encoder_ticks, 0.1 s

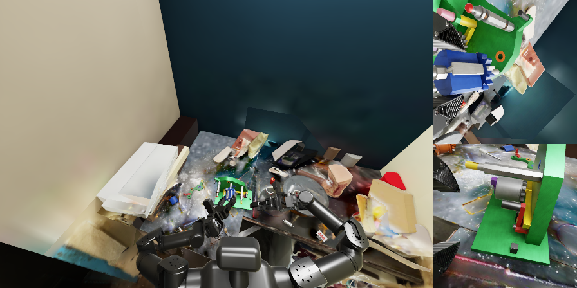R joints -81 -74 86 -101 -146 53 -18, 417 -177 96, 17 68 -71, 6 -72 -69, 69. L joints -42 48 -71 -139 86 -15 57, 447 -12 179, 84 -46 -28, -20 -76 62, 60. Camera -75 76 1192, 70 -1 -71, -2 -100 0
1125,1208,3031,895,386,2650,1848,69,1576,2592,1236,469,3022,1878,2699,60

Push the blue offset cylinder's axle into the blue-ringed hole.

1125,1208,3031,895,386,2650,1848,70,1449,2550,1114,516,3075,1858,2751,19
